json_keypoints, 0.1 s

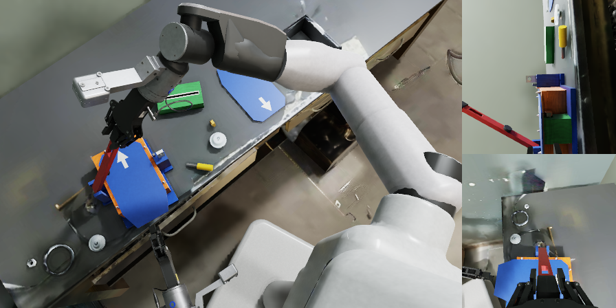R 530 -90 288, 37 64 -68, 86 -51 0, 28. L 403 24 66, 78 -62 0, 0 1 -100, 29. Camera 193 22 965, 16 -28 -95, -87 -49 0
{"right": {"points": [485.3, -166.3, 368.7, 509.1, -77.7, 287.7, 550.5, -102.1, 287.5]}, "left": {"points": [309.5, 98.8, 66.7, 403.4, 24.2, 41.8, 403.5, 23.9, 90.5]}}

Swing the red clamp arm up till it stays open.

{"right": {"points": [506.7, -128.7, 380.1, 536.5, -34.8, 308.3, 573.5, -56.6, 308.1]}, "left": {"points": [309.6, 98.9, 66.7, 403.5, 24.4, 41.2, 403.6, 24.1, 91.2]}}
